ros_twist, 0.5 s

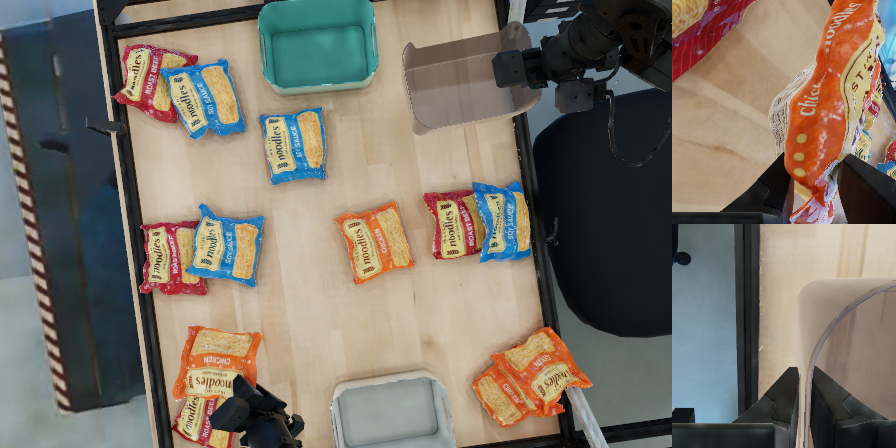R -327 -196 128, 8 1 -100, 100 4 8, 2. L 188 209 113, 43 -61 -67, 40 -53 75, 19. Camera 9 -2 799, 0 -2 -100, -99 15 0

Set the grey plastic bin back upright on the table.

right_twist: {linear: {x: 0.007, y: 0.017, z: 0.021}, angular: {x: 0.03, y: 0.03, z: 0.19}}
right_gripper: {position: 0.000}
left_twist: {linear: {x: -0.013, y: -0.008, z: 0.052}, angular: {x: 0.00, y: 0.00, z: 0.00}}
left_gripper: {position: 0.014}
